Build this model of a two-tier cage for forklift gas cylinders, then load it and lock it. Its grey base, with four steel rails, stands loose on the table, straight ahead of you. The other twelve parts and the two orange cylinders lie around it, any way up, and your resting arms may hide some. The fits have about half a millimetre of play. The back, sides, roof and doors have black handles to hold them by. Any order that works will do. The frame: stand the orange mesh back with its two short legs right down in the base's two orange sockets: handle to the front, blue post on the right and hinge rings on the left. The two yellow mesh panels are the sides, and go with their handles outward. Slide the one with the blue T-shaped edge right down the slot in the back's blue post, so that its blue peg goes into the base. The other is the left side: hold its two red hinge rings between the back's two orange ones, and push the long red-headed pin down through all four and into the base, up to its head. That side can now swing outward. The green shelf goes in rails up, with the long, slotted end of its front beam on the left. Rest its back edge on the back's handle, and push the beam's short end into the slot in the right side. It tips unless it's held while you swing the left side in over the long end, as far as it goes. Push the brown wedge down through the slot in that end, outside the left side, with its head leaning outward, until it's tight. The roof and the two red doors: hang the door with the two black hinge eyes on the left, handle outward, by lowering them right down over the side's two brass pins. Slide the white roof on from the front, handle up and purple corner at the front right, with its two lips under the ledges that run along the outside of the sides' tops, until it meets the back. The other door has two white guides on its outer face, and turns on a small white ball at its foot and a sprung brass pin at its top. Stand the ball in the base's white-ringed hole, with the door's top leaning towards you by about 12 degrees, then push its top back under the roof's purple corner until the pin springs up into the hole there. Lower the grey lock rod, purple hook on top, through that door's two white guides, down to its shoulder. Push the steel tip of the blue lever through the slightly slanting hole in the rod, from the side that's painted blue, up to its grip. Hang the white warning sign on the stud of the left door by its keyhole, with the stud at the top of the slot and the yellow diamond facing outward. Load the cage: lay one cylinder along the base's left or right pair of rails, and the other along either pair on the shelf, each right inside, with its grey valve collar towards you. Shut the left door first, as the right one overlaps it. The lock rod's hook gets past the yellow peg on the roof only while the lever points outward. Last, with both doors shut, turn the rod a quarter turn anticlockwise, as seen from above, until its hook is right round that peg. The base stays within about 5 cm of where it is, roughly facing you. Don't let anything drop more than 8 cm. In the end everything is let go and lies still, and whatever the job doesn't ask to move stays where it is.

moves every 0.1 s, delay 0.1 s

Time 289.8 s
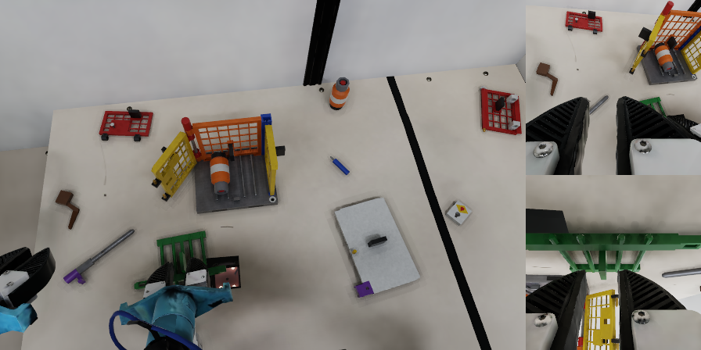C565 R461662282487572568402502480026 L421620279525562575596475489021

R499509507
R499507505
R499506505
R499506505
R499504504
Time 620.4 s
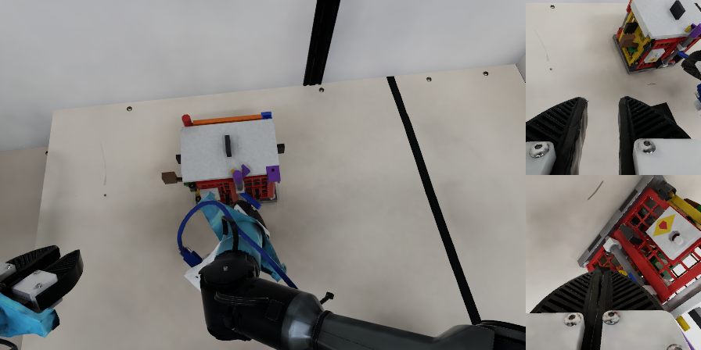C565 R491650303505577564431457558000 L430622279535563570593474476024

R511498509
R507496507
R504496507
R502495507
R501496508
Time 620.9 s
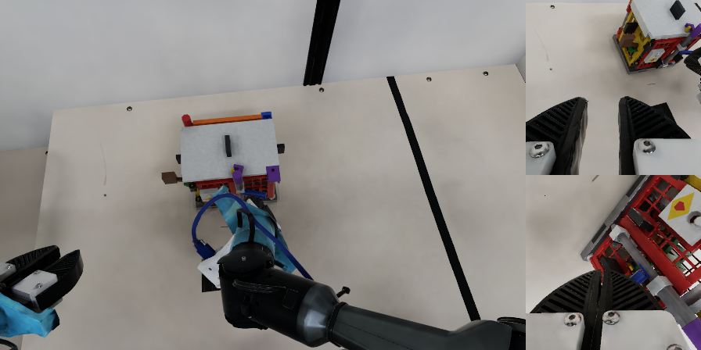C565 R495651306505577564432456558000 L430622279535563570593474476024

R501496508
R501496508
R500496508
R499496506
R498496504
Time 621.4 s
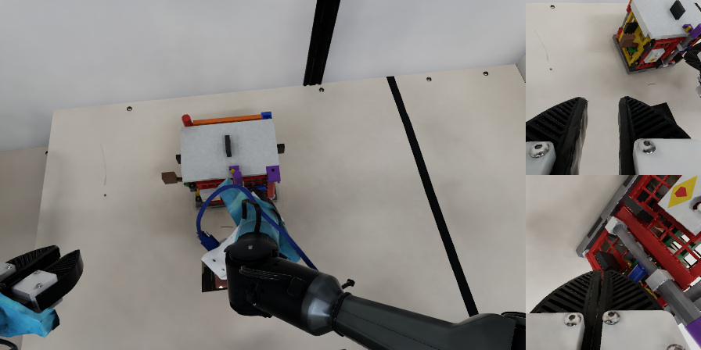C565 R496651309505577564432456559000 L430622279535563570593474476024

R497496502
R497496502
R497496501
R498497501
hold
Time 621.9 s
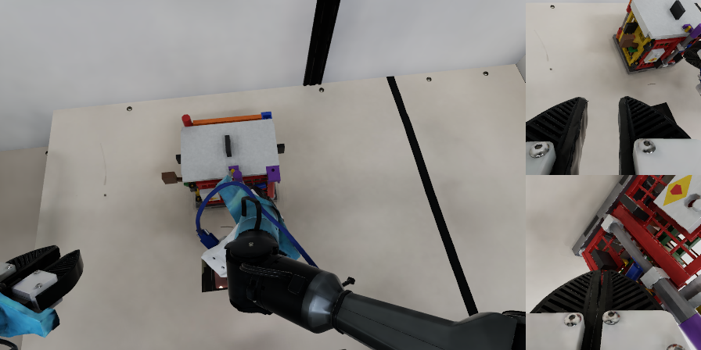C565 R496650310504576564432455558000 L430622279535563570593474476024

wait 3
R501498493
R502497487
R510495481498504502500
R518495476496507503500
R533497478493513504500
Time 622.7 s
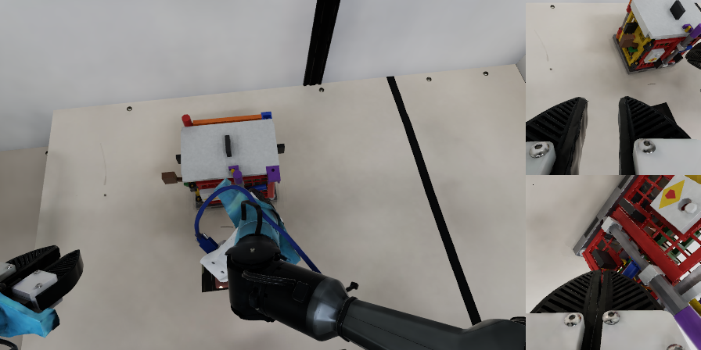C565 R496649307503577564432454558000 L430622279535563570593474476024

R542500481490518506500
R534502486492514505500
R536504487491516505500
R539505484490518507500
R531504486492515505500
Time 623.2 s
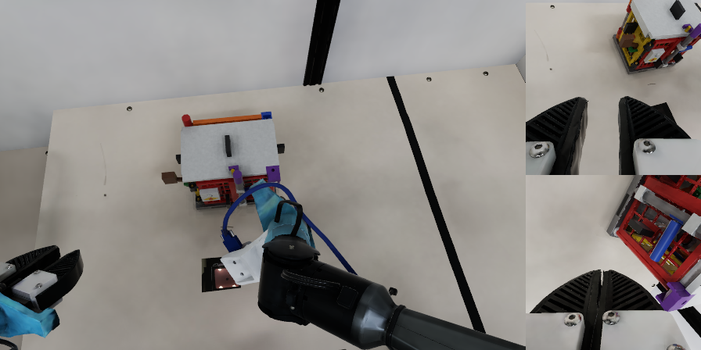C565 R508647302507583555447456573000 L430622279535563570593474476024

R532504483491516506500
R534505479490517507500
R538505474489520509500
R538506471488521510500
R534506469488522511500
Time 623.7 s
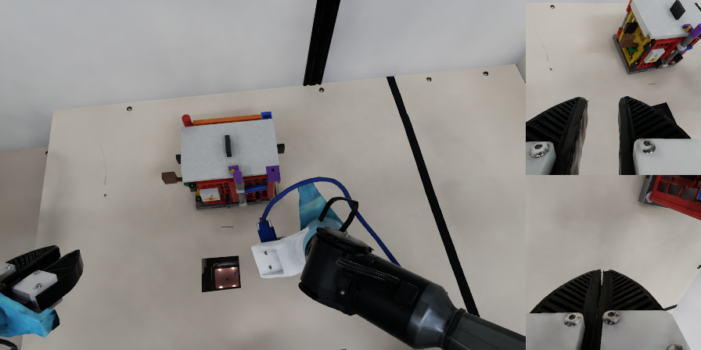C565 R521648296509590543470461587000 L430622279535563570593474476024

R531507467487522512500
R526506468487521512500
R522506469488520512500
R517504474488519513500
R514503477489519514500
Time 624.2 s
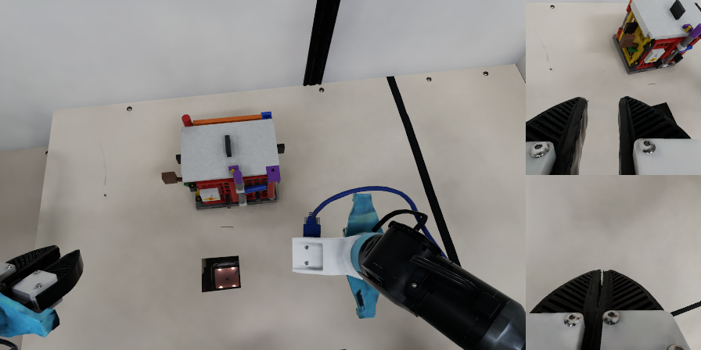C565 R532648285504596527504473596000 L430622279535563570593474476024

R509501481490518515500
R506500483490518515500
R503498485491518516500
R501497486492517517500
R498495488493517517500
